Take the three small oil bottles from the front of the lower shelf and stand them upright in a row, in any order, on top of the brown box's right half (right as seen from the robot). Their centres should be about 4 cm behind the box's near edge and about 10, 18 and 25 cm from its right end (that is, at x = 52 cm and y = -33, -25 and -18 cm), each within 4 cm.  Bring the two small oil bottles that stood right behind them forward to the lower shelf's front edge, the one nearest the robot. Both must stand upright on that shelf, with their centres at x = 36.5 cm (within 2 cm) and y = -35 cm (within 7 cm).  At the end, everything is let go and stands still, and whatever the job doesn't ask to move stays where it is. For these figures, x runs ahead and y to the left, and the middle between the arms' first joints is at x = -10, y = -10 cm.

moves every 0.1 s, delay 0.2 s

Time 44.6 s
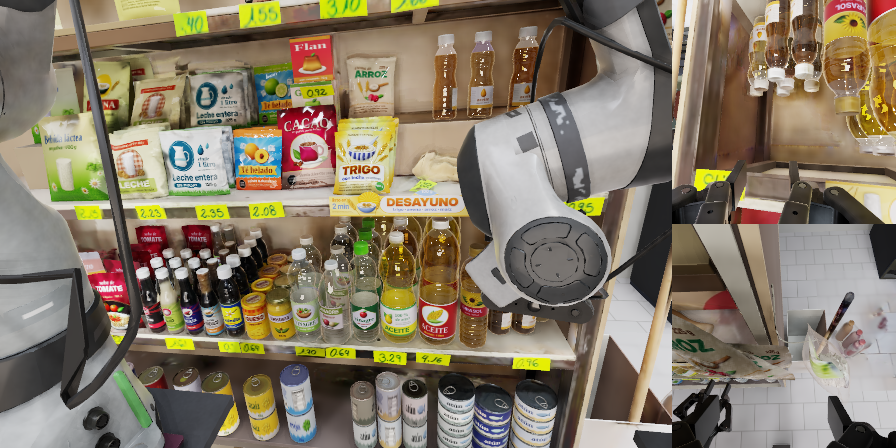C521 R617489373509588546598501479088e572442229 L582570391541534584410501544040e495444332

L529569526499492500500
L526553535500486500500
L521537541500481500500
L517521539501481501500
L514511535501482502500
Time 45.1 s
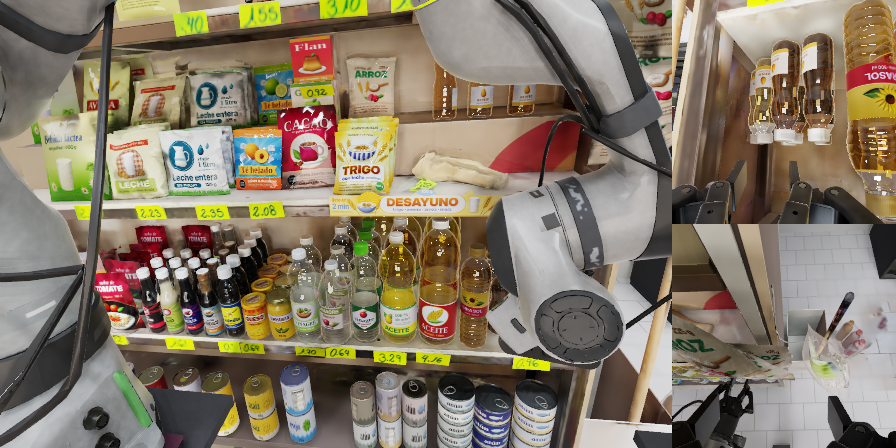C521 R617489373509588546598501479088e572442229 L589594399536538585408502538040e507464337

L510505526502486502500
L507503519502489503500
L503502510502493503500
L500501504502495503500
L498499501502496504500
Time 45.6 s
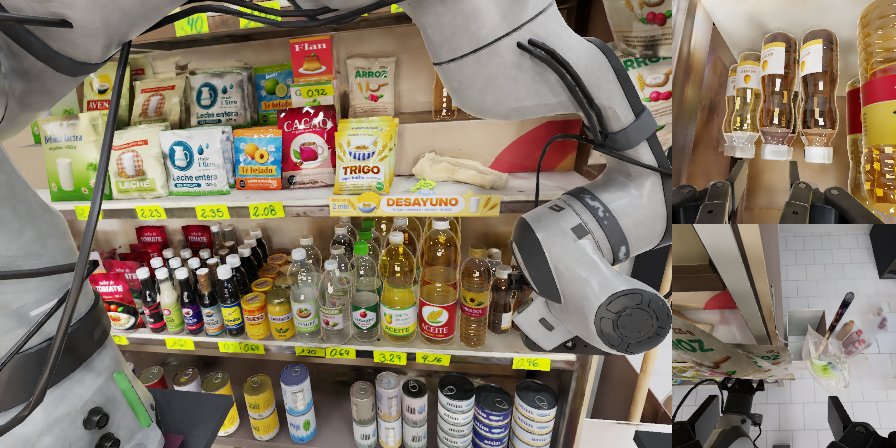C521 R617489373509588546598501479088e572442229 L594599410522538590403503522040e510477341

L497497500502497504500
L497496500502497504500
L497495500502497504500
L498496500501498503500
L499498500
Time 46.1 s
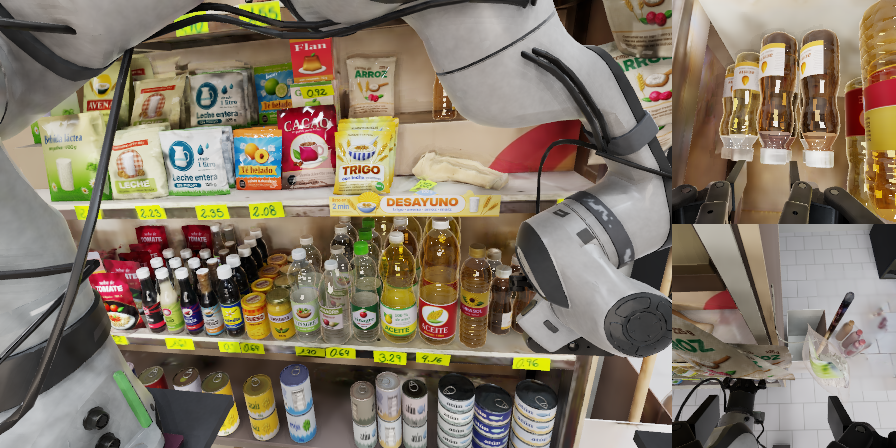C521 R617489373509588546598501479088e572442229 L594600411519538591402502520040e510479342

hold
hold
hold
hold
hold
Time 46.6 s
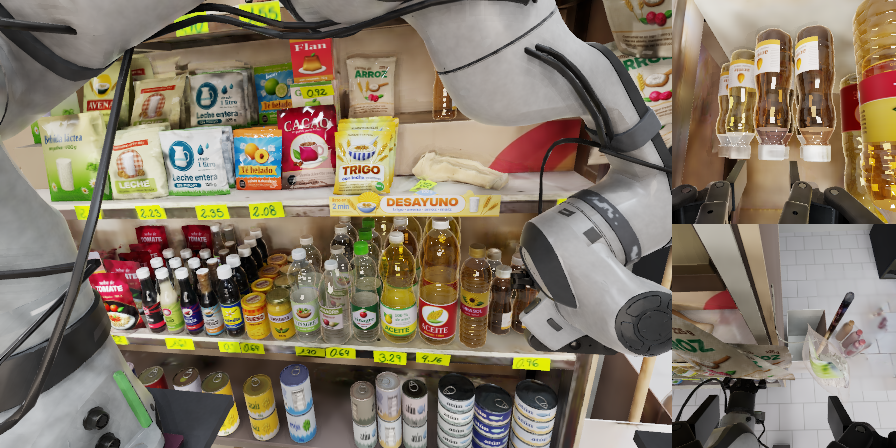C521 R617489373509588546598501479088e572442229 L594599411517537591402500518040e510479342

hold
L502502506
L503505514
L505508523
L507512530
L509513531
L511514529
L512512522500503499500
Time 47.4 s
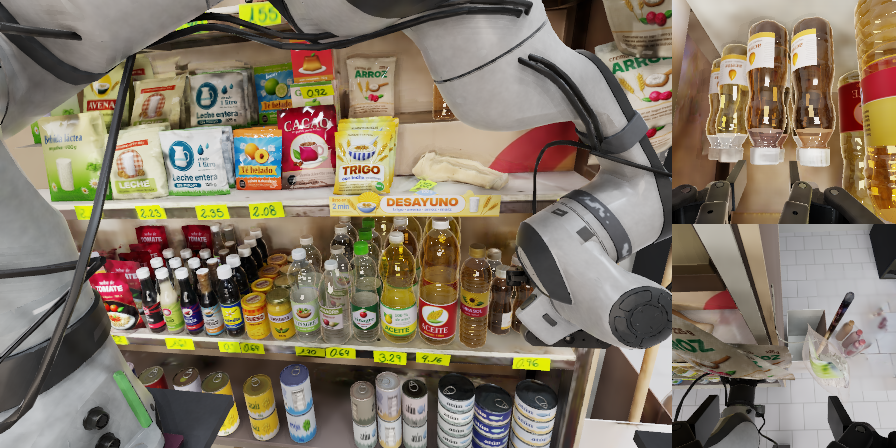C521 R617489373509588546598501479088e572442229 L594601416515537592401500516040e510482344

L512509515500504499500
L511507508500504499500
L510504504500504500500
L509503502500504500500
L508502502500504500500
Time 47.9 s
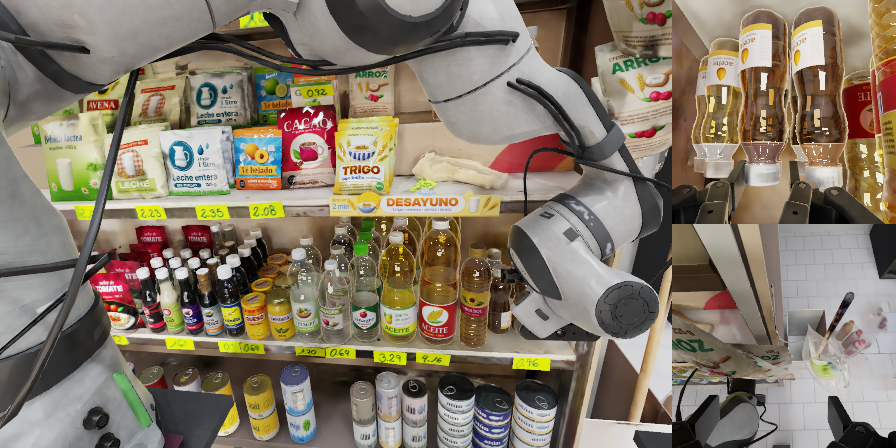C521 R617489373509588546598501479088e572442229 L595604423514537592401500515040e510487347

L507501502500504500500
L506501501499504500500
L505501501500503500500
L503500501
L502499500
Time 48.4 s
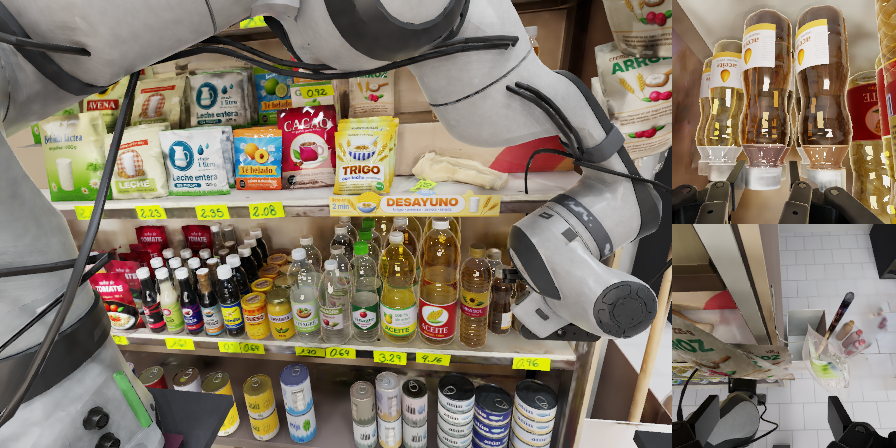C521 R617489373509588546598501479088e572442229 L596604424516538591401500517040e510488347

L502499499
L502499498
hold
hold
hold
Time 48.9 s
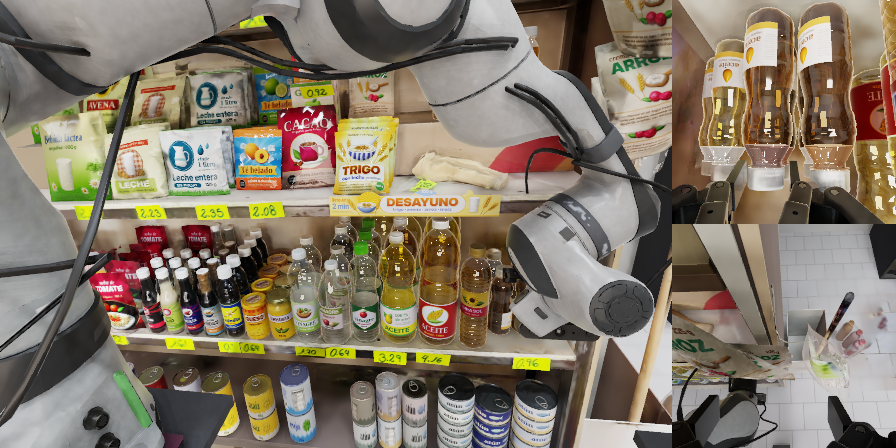C521 R617489373509588546598501479088e572442229 L597604424517537591402500518040e510488347

hold
L498500501
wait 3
L499500500499500499460
L499500500499500499460
L499500500499500499463
L499500500500500499470
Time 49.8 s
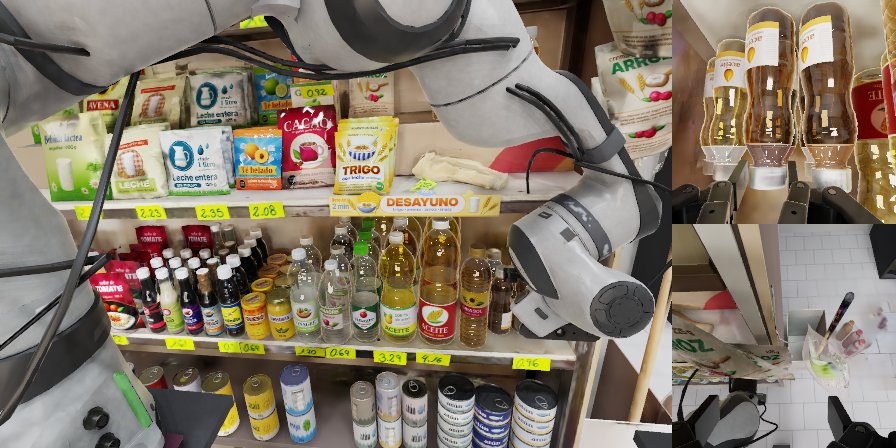C521 R617489373509588546598501479088e572442229 L597604424517537591402499519033e510488347

L499495496500501499470
L499491493500501500470
L502490487500506500490
L504490481500510500490
L506490474500514500490
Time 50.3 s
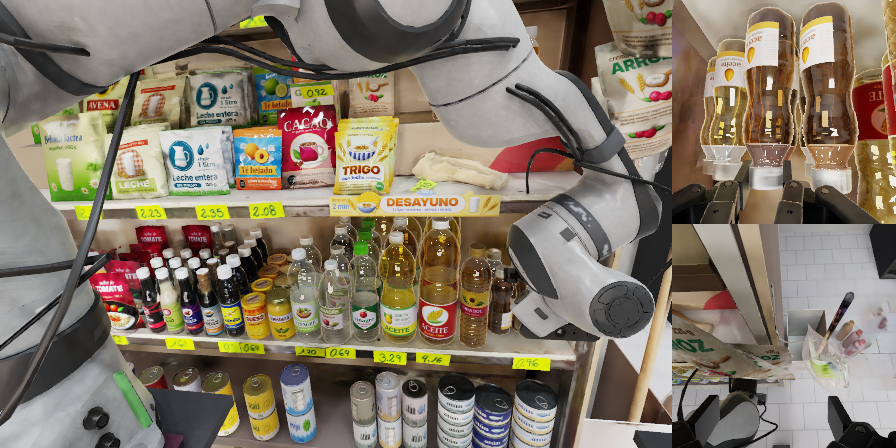C521 R617489373509588546598501479088e572442229 L597604423518537591402500519029e510488347

L506490471500517500490
L508490469500517500490
L508490471499514501490
L507490474499511501490
L507491479499508501490
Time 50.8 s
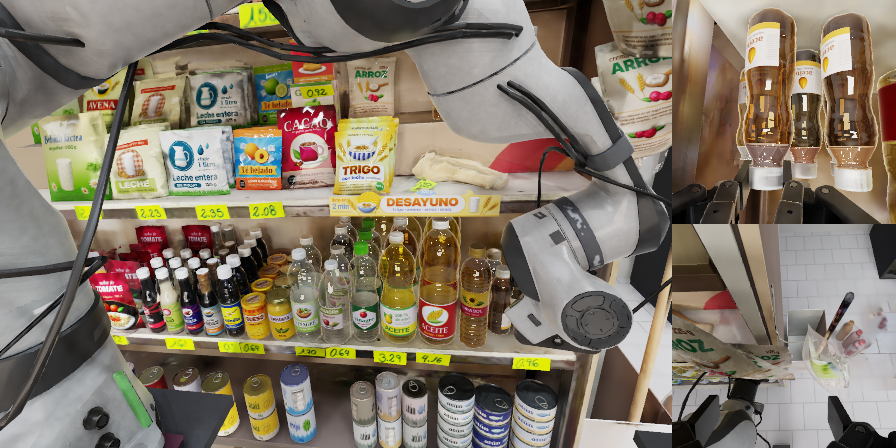C521 R617489373509588546598501479088e572442229 L601604416534537587407500536029e510484345

L506491483500506500490
L505491487500505500490
L505492488501504500490
L503492491501503500490
L502494492
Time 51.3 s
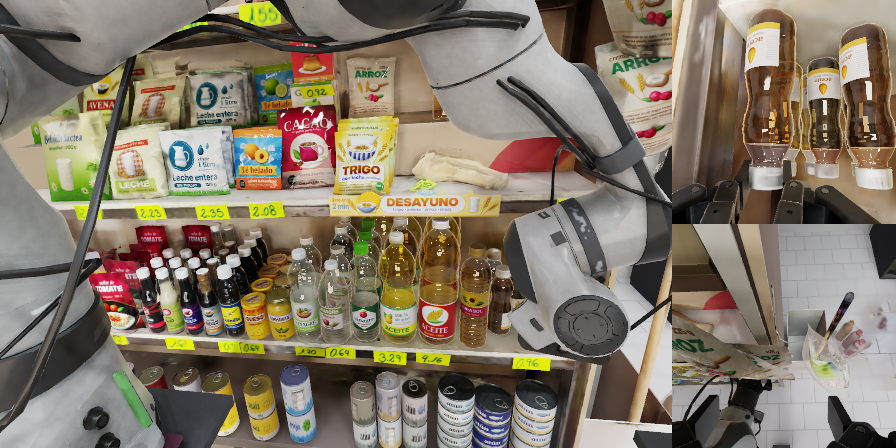C521 R617489373509588546598501479088e572442229 L604604410541538583410500544029e510482343

L501497493
L501499494
L501499495
L501499495
L501499495
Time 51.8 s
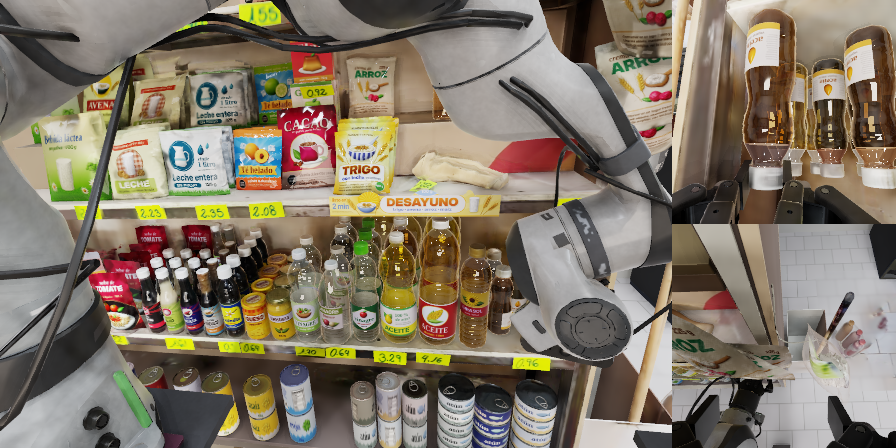C521 R617489373509588546598501479088e572442229 L605604408542538583411500545029e511482343

L500499495
L500499495
L500499496
L500499497
L499499498
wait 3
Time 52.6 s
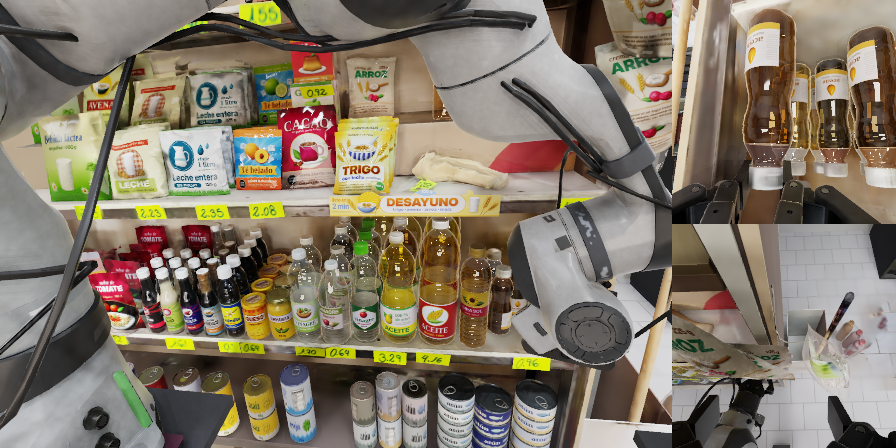C521 R617489373509588546598501479088e572442229 L606604407543537582411500546029e511482342

L498499500499500500514
L499499500500501500511
L499499500500501500511
L499498501500500500505
L500491500499500501500
L500485498
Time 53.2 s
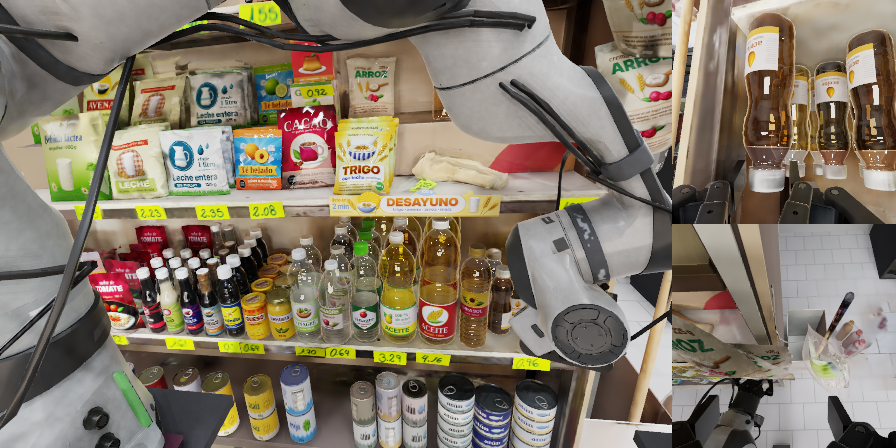C521 R617489373509588546598501479088e572442229 L605605406543537582411500546040e511482342

L497475495497498502500
L495468491495498503500
L489472492494491503500
L485477495495486504500
L481487500496480505500
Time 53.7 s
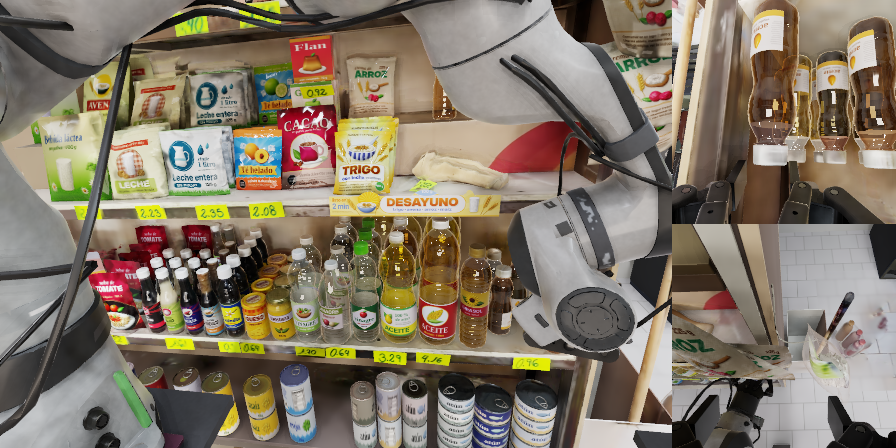C521 R617489373509588546598501479088e572442229 L605599406542538582411502545039e510477341

L479495504497477505500
L479501506498476504500
L481503508498475504500
L484505510498475504500
L486507511498474504500
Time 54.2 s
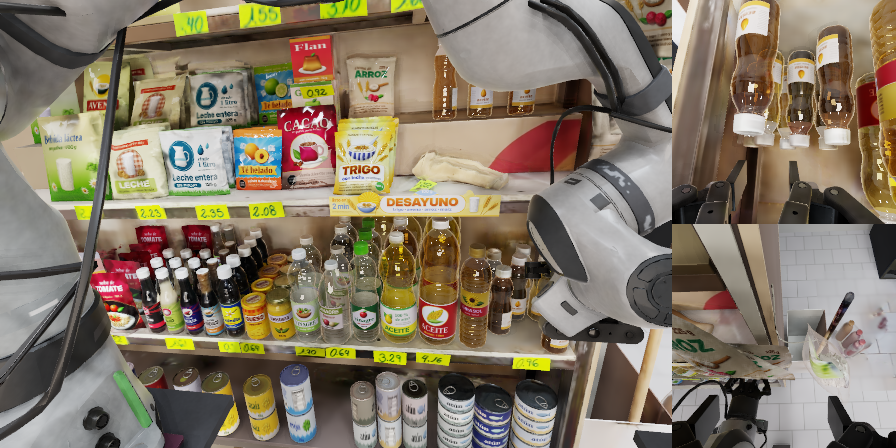C521 R617489373509588546598501479088e572442229 L598593405521543588402503521039e509472340

L486511512497474503500
L487515512497474503500
L491516510497481503500
L493517510497484503500
L494518509497486503500
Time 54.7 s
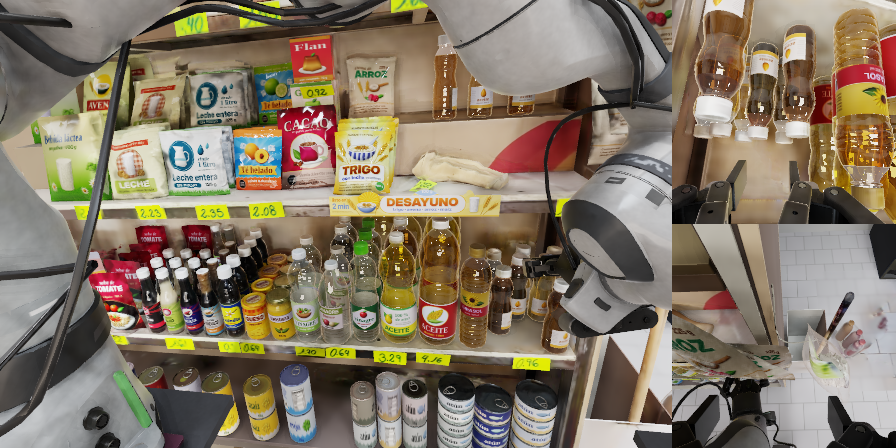C521 R617489373509588546598501479088e572442229 L591591408494543590400503491039e511477340

L494517508497486503500
L495516507496488503500
L495515507496488504500
L494515507496488504500
L495515507496489503500
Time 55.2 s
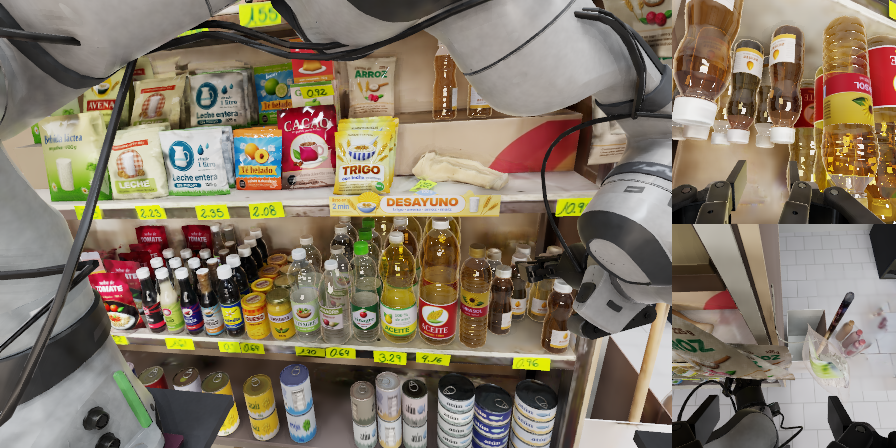C521 R617489373509588546598501479088e572442229 L588594410480543588403504476039e512485340

L497514505496492503500
L498513503496494503500
L498511502496495503500
L498510501496496503500
L498509501496497503500
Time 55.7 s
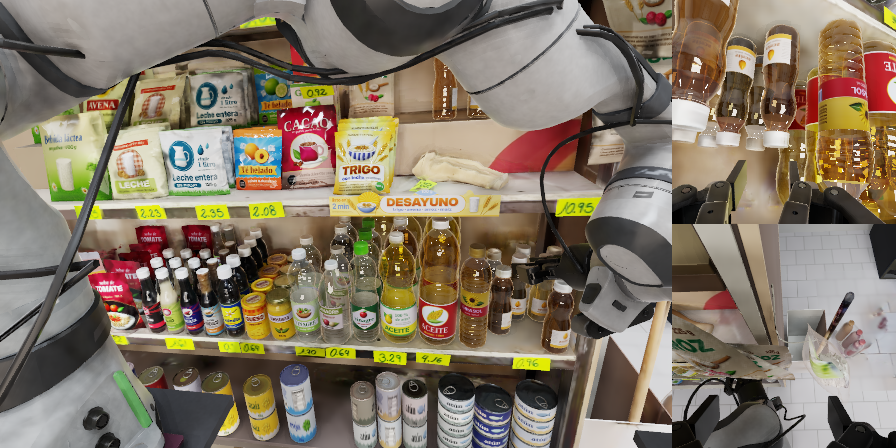C521 R617489373509588546598501479088e572442229 L588595412474543586405504470039e512489340

L500507502497498503500
L502502503
L504498503
L504496501
L503496500
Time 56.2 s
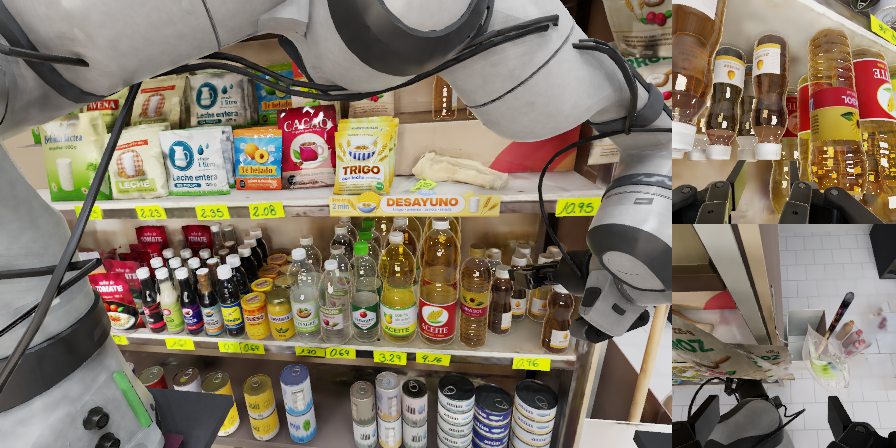C521 R617489373509588546598501479088e572442229 L586598412470545584406499467039e512493341

L501498499
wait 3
L497503506
L494507513
L491512522
L490515530
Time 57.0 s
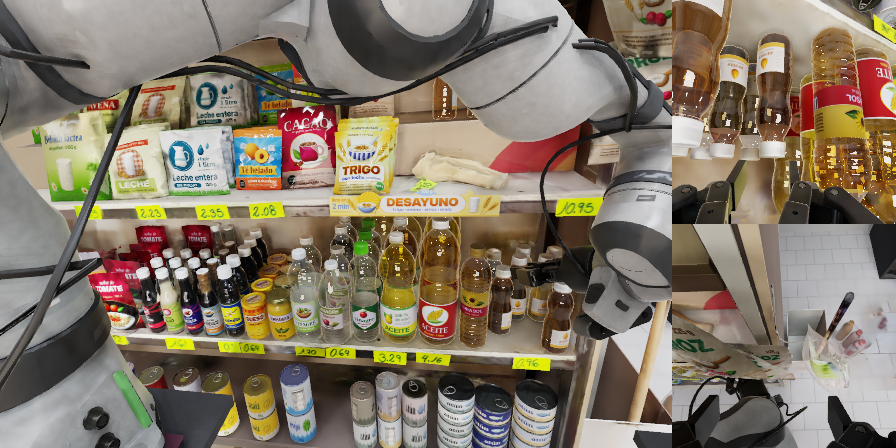C521 R617489373509588546598501479088e572442229 L587598412470545584406500467039e512494341

L492516532
L496516531
L501512525500503498500
L504509519501503498500
L507506512501503498500
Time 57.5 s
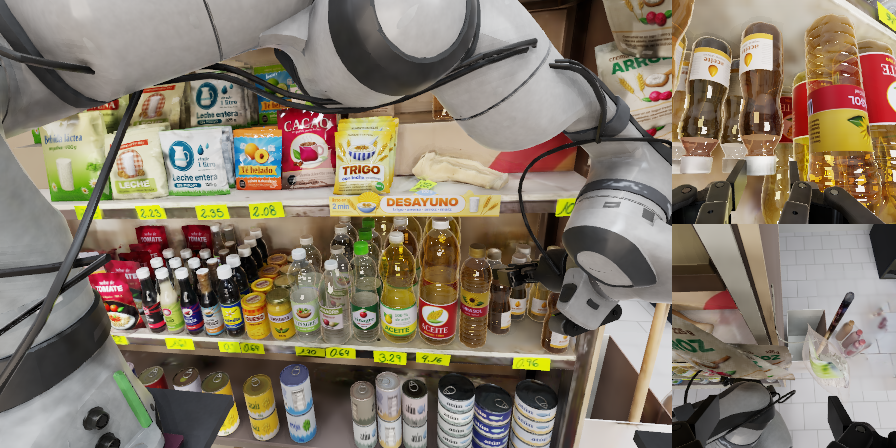C521 R617489373509588546598501479088e572442229 L581602420467545583407498464039e511496345

L508503508501504499500
L509502506501504499500
L508501506501504499500
L508501506501504499500
L508501506501504499500
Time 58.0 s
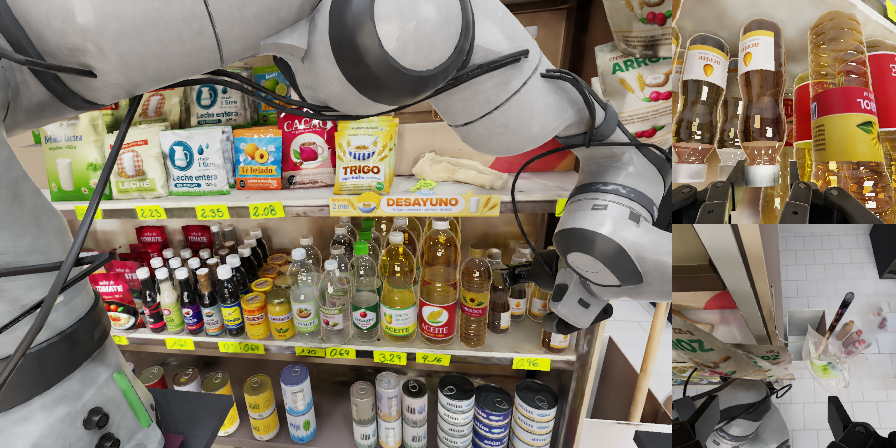C521 R617489373509588546598501479088e572442229 L581604423467546583407499464039e511498346

L506501505501503499500
L504501503
L502501501
hold
hold
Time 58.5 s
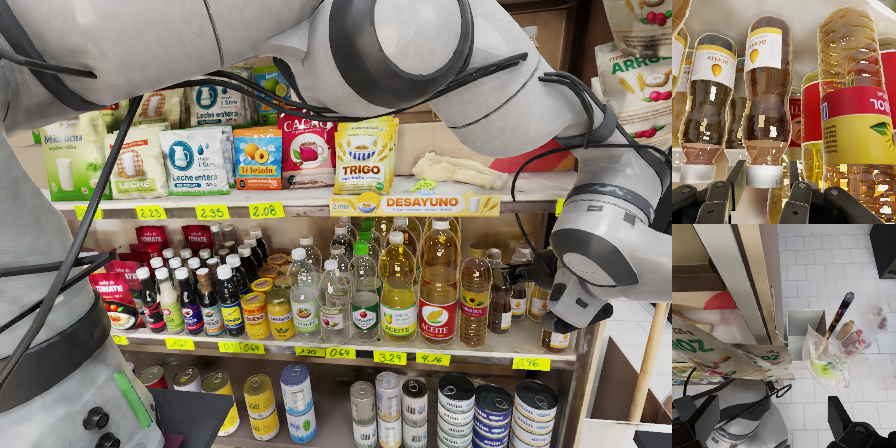C521 R617489373509588546598501479088e572442229 L582604424470545584406500467039e511498346

hold
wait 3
L499499500500499500460
L499499500500499500460
L499499500500499500463
L499499500500499500470
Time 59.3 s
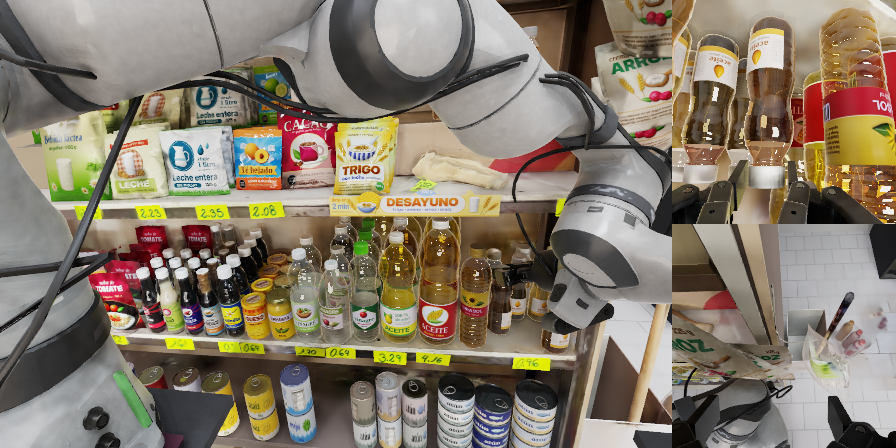C521 R617489373509588546598501479088e572442229 L583604424471545584406500467033e511498346

L499493499500500500470
L499486497500500500471
L499483493500504500490
L499480489500508500490
L499481483500515500490
L497483480500519500490
L493485477500522500490
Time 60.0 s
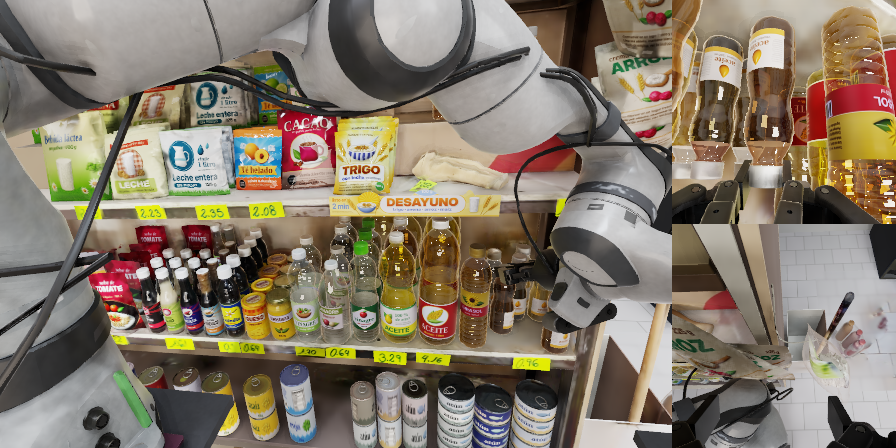C521 R617489373509588546598501479088e572442229 L584603423474545585404500471029e511496346

L489486476500523500490
L487487476500522500490
L485488477499520500490
L485488483499513499490
L486490485499510499490
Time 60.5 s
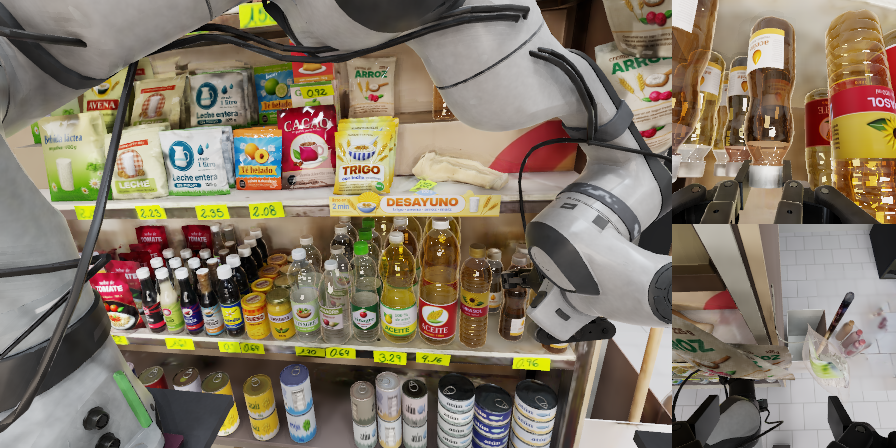C521 R617489373509588546598501479088e572442229 L587603417498545589400499499029e510483345

L489491487499508499490
L491493488500507499490
L492495491500505499490
L493497493500503499490
L493499494
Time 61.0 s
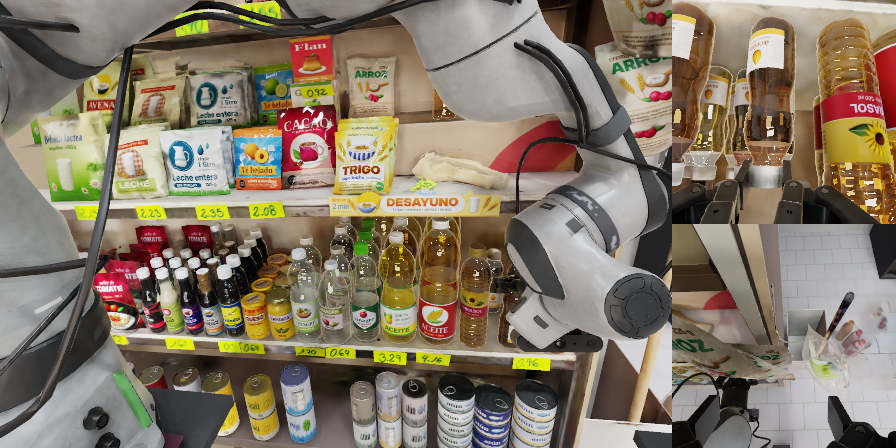C521 R617489373509588546598501479088e572442229 L585604413509545589401499511029e509478345

L493501494
L493501495
L493501495
L493501495
L493501495
L493501495
L494501495
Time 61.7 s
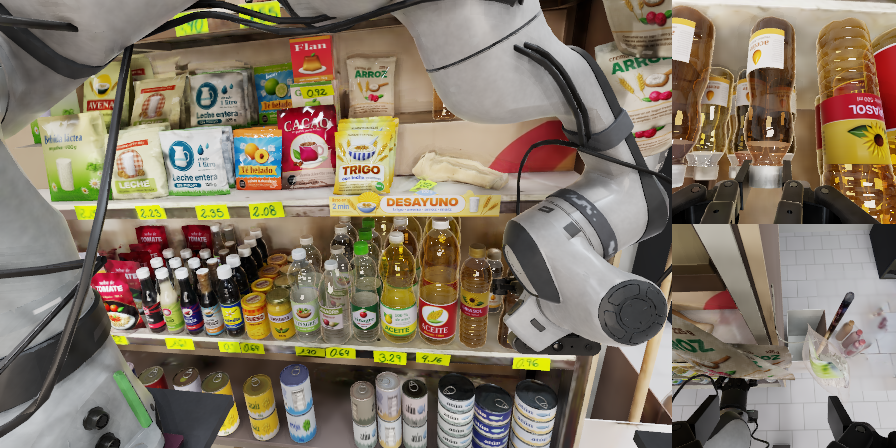C521 R617489373509588546598501479088e572442229 L585604412510544589401499512029e509477344

L495501496
L496501497
L498501498
hold
hold
